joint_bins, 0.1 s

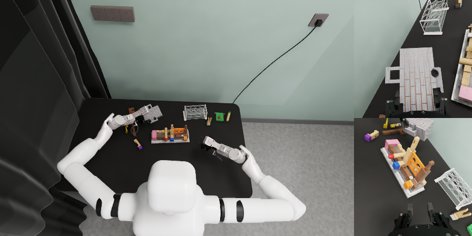R joints 20 78 -42 -116 35 7 20, 431 -178 159, 57 65 -50, 82 -41 39, 29. L joints -72 53 86 -79 -41 11 -25, 604 189 146, 59 -54 -60, -80 -46 -38, 62. Camera -137 -11 1309, 53 0 -85, 3 -100 3

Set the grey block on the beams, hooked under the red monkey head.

134 125 127 129 116 127 140 109 129 132 130 126 137 112 127 76
